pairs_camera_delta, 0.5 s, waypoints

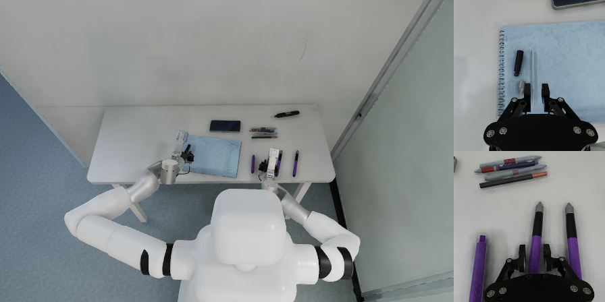R 203 59 1345, 14 -43 89, 99 15 -8, 24. L -183 11 1277, 14 -28 95, 98 18 -10, 14. Camera 1179, 1 -54 -84

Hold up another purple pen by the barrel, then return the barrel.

R: position x=+0 y=+1 z=+2 rotation rx=+0.3 ry=+0.1 rz=+0.1 grip=+1 | L: position x=+0 y=+0 z=+0 rotation rx=+0.0 ry=+0.1 rz=+0.0 grip=-1
